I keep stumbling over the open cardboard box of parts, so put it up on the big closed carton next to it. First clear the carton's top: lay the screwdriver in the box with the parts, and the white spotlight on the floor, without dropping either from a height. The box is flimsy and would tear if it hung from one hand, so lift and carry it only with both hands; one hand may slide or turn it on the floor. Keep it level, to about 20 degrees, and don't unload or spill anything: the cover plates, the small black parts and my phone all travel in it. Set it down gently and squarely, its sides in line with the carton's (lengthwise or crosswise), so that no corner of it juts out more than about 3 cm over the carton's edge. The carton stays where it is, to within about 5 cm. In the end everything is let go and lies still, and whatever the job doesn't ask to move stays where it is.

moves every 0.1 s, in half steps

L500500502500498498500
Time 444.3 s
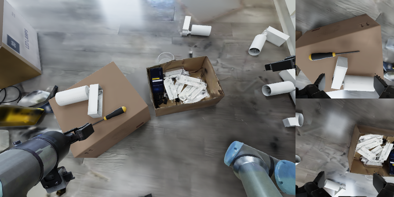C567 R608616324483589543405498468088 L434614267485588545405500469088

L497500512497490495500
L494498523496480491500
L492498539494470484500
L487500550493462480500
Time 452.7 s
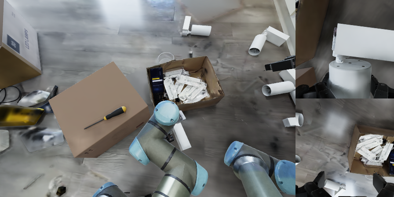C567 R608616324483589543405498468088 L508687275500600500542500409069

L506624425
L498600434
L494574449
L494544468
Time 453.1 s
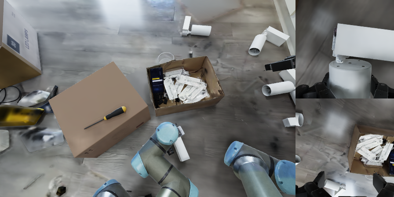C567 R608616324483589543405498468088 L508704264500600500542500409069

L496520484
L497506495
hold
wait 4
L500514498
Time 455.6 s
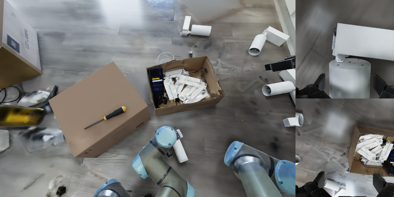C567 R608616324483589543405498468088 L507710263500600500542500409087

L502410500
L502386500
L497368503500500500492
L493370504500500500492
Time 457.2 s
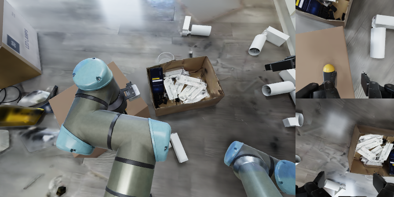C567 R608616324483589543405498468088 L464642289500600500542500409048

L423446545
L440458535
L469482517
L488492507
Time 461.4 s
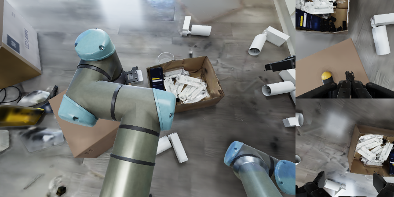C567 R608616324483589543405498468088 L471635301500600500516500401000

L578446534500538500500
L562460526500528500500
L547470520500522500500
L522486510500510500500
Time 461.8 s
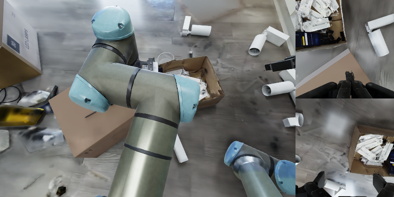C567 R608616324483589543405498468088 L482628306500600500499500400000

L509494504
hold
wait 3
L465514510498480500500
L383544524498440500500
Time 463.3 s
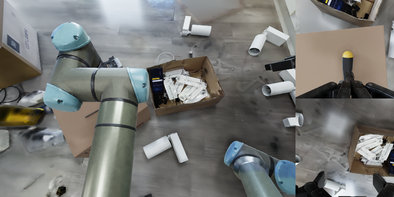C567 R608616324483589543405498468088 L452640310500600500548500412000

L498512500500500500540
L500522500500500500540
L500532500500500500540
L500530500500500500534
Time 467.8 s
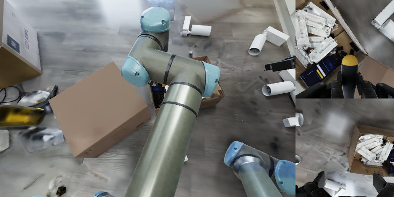C567 R608616324483589543405498468088 L504647327500600500448500415028

L607594527500574500490
L606596520500574502490
L604594511500572500490
L598588506500568500490
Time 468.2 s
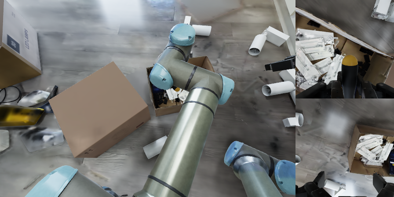C567 R608616324483589543405498468088 L523664330500600500415500447028

L589582499500562500490
L579574497500556500490
L565562496500546502490
L547546495500534500490
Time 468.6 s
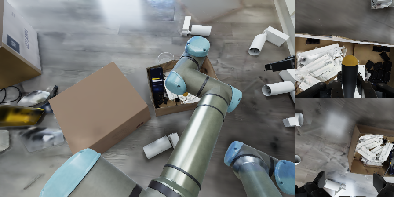C567 R608616324483589543405498468088 L537676330500600500402500478028

L530530495500520500490
L511514497500508500490
L504504499
hold
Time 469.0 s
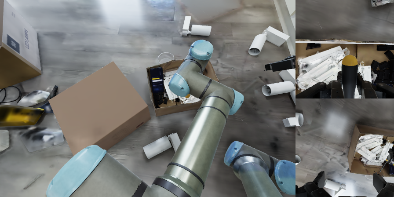C567 R608616324483589543405498468088 L540679330500600500401500484028

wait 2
L500512500
L500524500
L500532500
L500534500
L500534498
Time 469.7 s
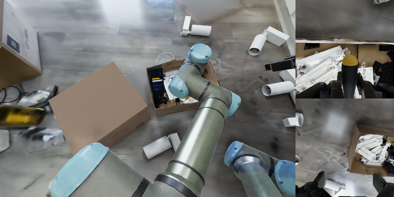C567 R608616324483589543405498468088 L540684330500600500401500484028

L499534498
L499532498
L498532500
L498534500
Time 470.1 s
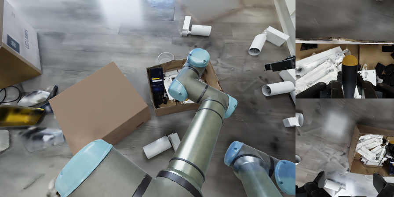C567 R608616324483589543405498468088 L540690330500600500401500484028

L498534500
L498534500
L498532500
L498534500
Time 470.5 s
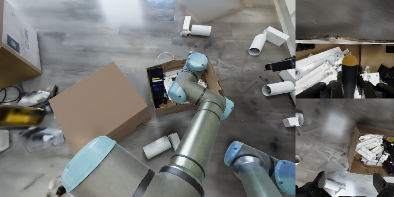C567 R608616324483589543405498468088 L540695330500600500401500484028

L498534500
L498534500
L498532500
L499532498
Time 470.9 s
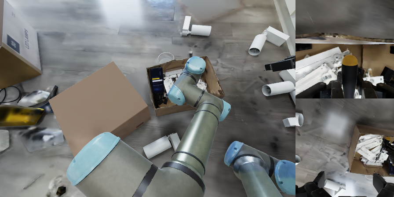C567 R608616324483589543405498468088 L540701330500600500401500484028

L499534498
L498528500
L498520500
L498512500
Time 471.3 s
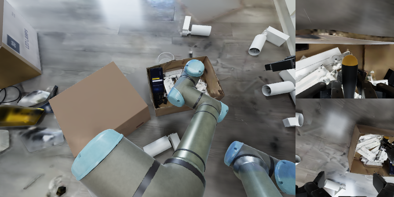C567 R608616324483589543405498468088 L540705330500600500401500484028

L499510498
L499508498498500500518
L499506498498500500518
L498504500498500500518
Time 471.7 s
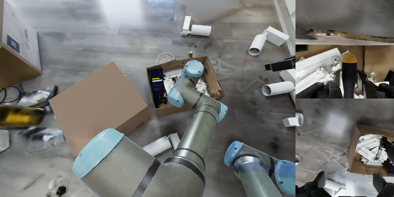C567 R608616324483589543405498468088 L540706329500600500401500484040

L500502502500500500511
L495478503
L493456502
L461430517
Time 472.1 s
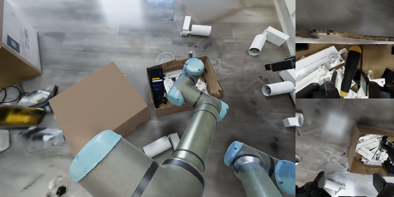C567 R608616324483589543405498468088 L539702330500600499401500484046

L433424531
L407422543
L405426542
L400428545
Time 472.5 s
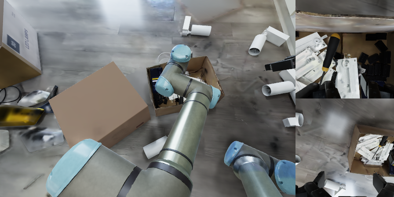C567 R608616324483589543405498468088 L523689337500600499401500484046

L401430543
L400428545
L403428544
L403428544
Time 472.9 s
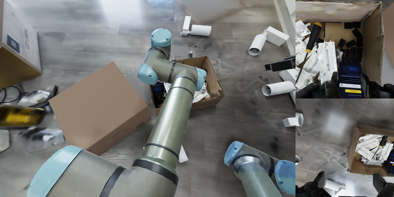C567 R608616324483589543405498468088 L505676345500600500401500484046

L403432544
L421448534
L440460526
L470480513
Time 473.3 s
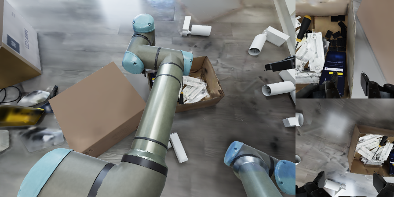C567 R608616324483589543405498468088 L491667351500600500401500484046

L486492507
hold
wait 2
R500510508496500501500
R497534528487504503500
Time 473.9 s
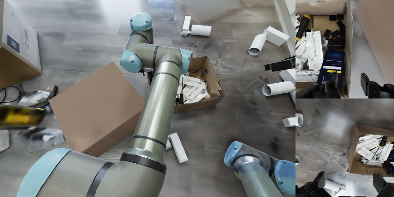C567 R608618325483589542405497468088 L490666351500600500401500484046

R488572555474508504500
R474612578463512501500
R456648588456512495500
R433672586455512489500
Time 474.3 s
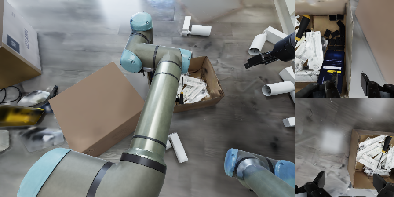C567 R603639338486597521403491477088 L490666351500600500401500484046

R418682574459512484500
R412674556466510479500
R423646537474508479500
R446596519485504486500
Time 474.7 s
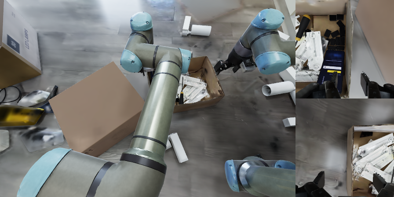C567 R588669347498600501401499484088 L490666351500600500401500484046

R475544508493502494500
R495510503
hold
hold
hold
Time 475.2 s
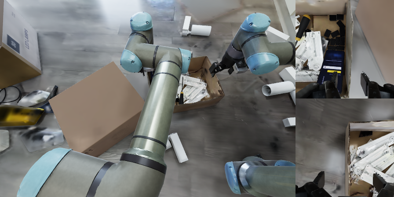C567 R586672348500600499401500484088 L490666351500600500401500484046

R500508502500500500460 L500510500
R500516502500500500460 L500522500
R500524500500500500461 L500530498
R500526498500500500478 L500532498
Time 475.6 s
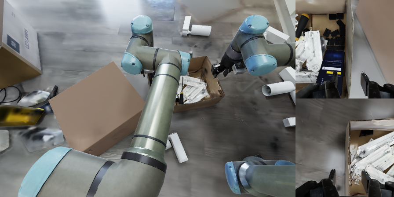C567 R586675348500600500401500484049 L490670351500600500401500484046

R500526498500500500495 L500532500
R500526498 L500532500
R500526498 L500530500
R500526498 L500530498
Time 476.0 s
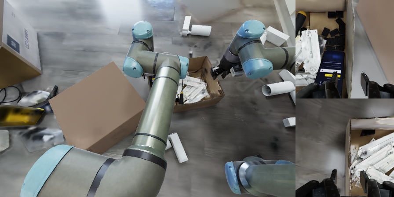C567 R586679348500600500401500484046 L490676351500600500401500484046

R500526498 L500530498
R500526498 L500530498
R500518500 L500520500
R500516500 L500520500
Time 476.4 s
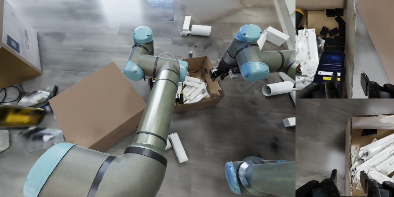C567 R586683348500600500401500484046 L490680351500600500401500484046

R500514500 L500520500
R500516498 L500520498
R500516498 L500518500
R500516498 L500518500
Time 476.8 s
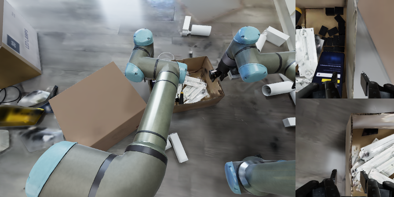C567 R586685348500600500401500484046 L490684351500600500401500484046

R500516500 L500518500
R500512500 L500514498
R500512498 L500512498
R500510498 L500512500
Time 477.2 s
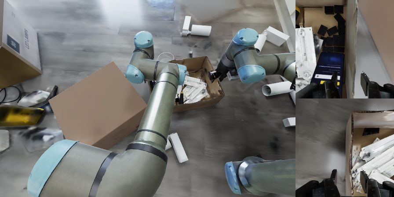C567 R586687348500600500401500484046 L490686351500600500401500484046

R500512498 L500512500
R500510500 L500512500
R500510498 L500510498
R500508498 L500510500
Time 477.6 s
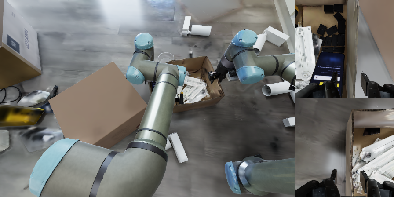C567 R586689348500600500401500484046 L490688351500600500401500484046

R500506498 L500506500
R500506500 L500506500
R500506500 L500506498
R500506500 L500506498
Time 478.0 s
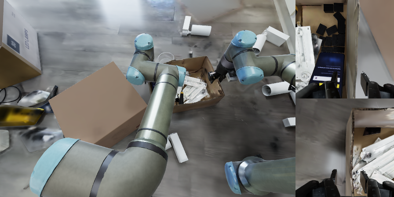C567 R586689348500600500401500484046 L490689351500600500401500484046

R500506498 L500506498
R500506498 L500506500
R500506498 L500506500
R500506498 L500506500
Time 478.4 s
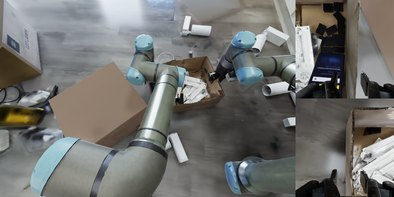C567 R586690348500600500401500484046 L490690351500600500401500484046

R500506498 L500506500
R500508500 L500508498
R500508500 L500506498
R500506498 L500506498
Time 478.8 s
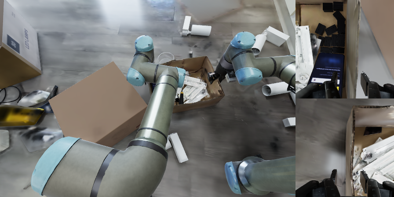C567 R586691348500600500401500484046 L490691351500600500401500484046

R500504498500500500460 L502504500500502500460
R500504498500500500460 L502506500500502500460
R500504500500500500460 L500502500500500500460
R500504498500500500475 L500502500500500500471
